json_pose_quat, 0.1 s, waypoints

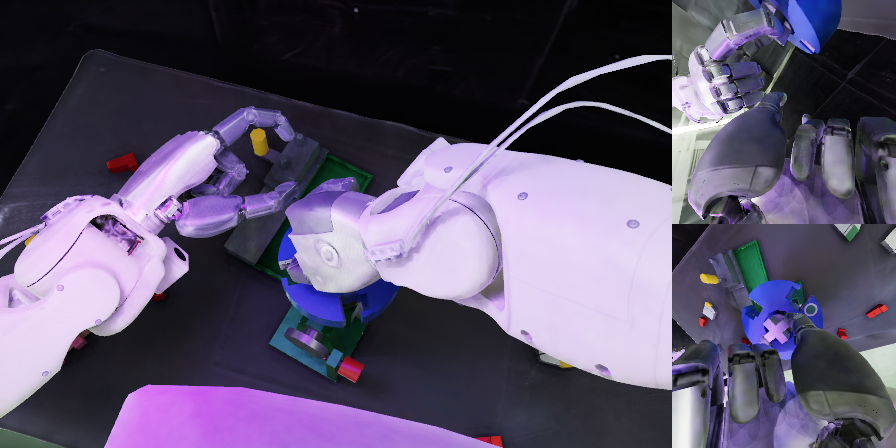R 401 49 226, 46 7 -88, 20 -98 2, 41, tips -48 -68 201, -45 -119 202, -21 -75 99, -2 -79 92, 15 -87 82. L 455 123 278, 37 -86 -36, 93 34 15, 45, tips -50 71 199, -49 127 201, -20 75 102, 0 77 96, 19 83 84. Camera 187 3 796, 38 9 -92, 24 -97 0
{"right": {"position": [0.401, 0.049, 0.226], "rotation": [0.013, -0.966, -0.098, -0.241], "gripper": 0.041, "thumb": [-0.048, -0.068, 0.201], "index": [-0.045, -0.119, 0.202], "middle": [-0.021, -0.075, 0.099], "ring": [-0.002, -0.079, 0.092], "little": [0.015, -0.087, 0.082]}, "left": {"position": [0.455, 0.123, 0.278], "rotation": [0.497, 0.504, 0.651, -0.273], "gripper": 0.045, "thumb": [-0.050, 0.071, 0.199], "index": [-0.049, 0.127, 0.201], "middle": [-0.020, 0.075, 0.102], "ring": [0.000, 0.077, 0.096], "little": [0.019, 0.083, 0.084]}}

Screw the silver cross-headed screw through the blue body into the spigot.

{"right": {"rotation": [0.012, -0.966, -0.098, -0.241], "gripper": 0.000}, "left": {"position": [0.451, 0.127, 0.263], "rotation": [0.419, 0.440, 0.701, -0.374], "ring": [0.000, 0.077, 0.095]}}
